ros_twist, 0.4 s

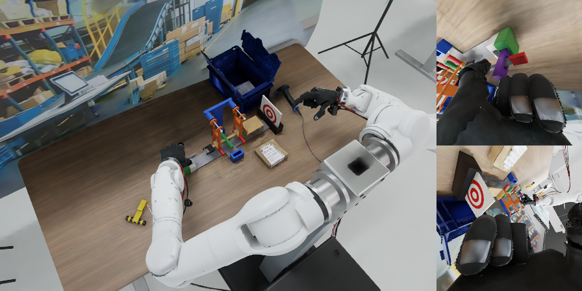R 307 -267 216, -23 93 -29, -96 -27 -8, 73, tips -45 -97 194, -37 -194 194, -19 -128 102, 4 -122 105, 16 -120 95. L 478 206 96, -4 -56 -83, 100 -1 -4, 39, tips -23 109 195, -24 163 199, -21 118 118, -1 114 120, 10 115 110. Camera -109 453 1187, 43 -31 -85, -58 -81 0

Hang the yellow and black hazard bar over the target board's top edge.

right_twist: {linear: {x: 0.000, y: 0.000, z: 0.000}, angular: {x: 0.00, y: 0.00, z: 0.00}}
right_gripper: {position: 0.072}
right_thumb: {thumb_x: 0.000, thumb_y: 0.000, thumb_z: 0.000}
right_index: {index_x: 0.000, index_y: 0.000, index_z: 0.000}
right_middle: {middle_x: 0.000, middle_y: 0.000, middle_z: 0.000}
right_ring: {ring_x: 0.000, ring_y: 0.000, ring_z: 0.000}
right_little: {little_x: 0.000, little_y: 0.000, little_z: 0.000}
left_twist: {linear: {x: 0.000, y: 0.025, z: 0.073}, angular: {x: 0.00, y: 0.00, z: 0.00}}
left_gripper: {position: 0.042}
left_thumb: {thumb_x: 0.000, thumb_y: 0.000, thumb_z: 0.000}
left_index: {index_x: 0.000, index_y: 0.000, index_z: 0.000}
left_middle: {middle_x: 0.000, middle_y: 0.000, middle_z: 0.000}
left_ring: {ring_x: 0.000, ring_y: 0.000, ring_z: 0.000}
left_little: {little_x: 0.000, little_y: 0.000, little_z: 0.000}
